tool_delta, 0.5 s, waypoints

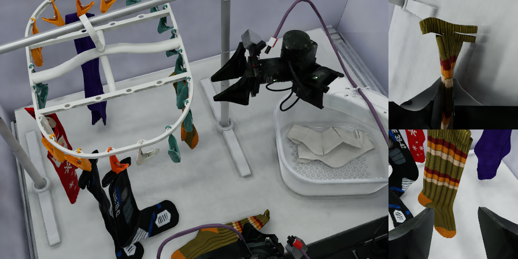R 57 785 625, -99 5 -10, -10 1 99, 51. L 148 1066 377, 21 28 94, 51 78 -35, 8. Camera 1097, 0 84 54, 100 0 0

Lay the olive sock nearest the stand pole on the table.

R502498554503500500501 L501498490500500499527
